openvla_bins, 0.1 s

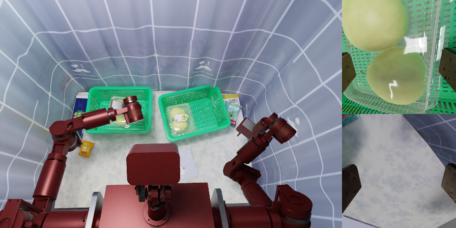R 366 124 1098, -1 37 93, 74 63 -24, 74. L -249 -10 1179, -30 17 94, 95 18 27, 74. Camera 1187, 2 -35 -94

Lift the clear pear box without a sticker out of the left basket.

128 128 128 128 128 128 255 127 128 128 128 128 128 255
